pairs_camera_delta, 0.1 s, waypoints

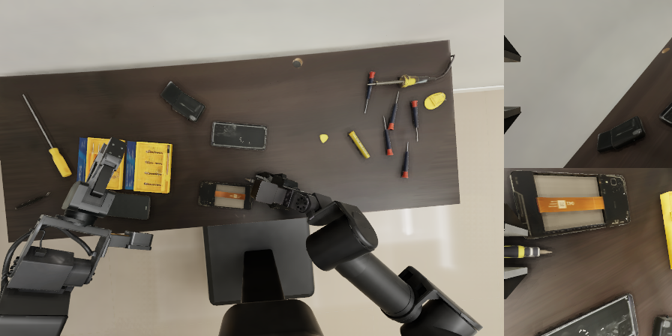R 23 47 697, -56 -19 81, 30 -95 -1, 32. L -259 -35 437, 20 -91 36, -70 12 70, 44. Camera 714, 1 1 -100

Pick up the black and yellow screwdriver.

R: position x=+0 y=+0 z=+0 rotation rx=-0.4 ry=+0.3 rz=+0.2 grip=-1 | L: position x=+0 y=+0 z=+0 rotation rx=+0.1 ry=+0.0 rz=+0.0 grip=-1
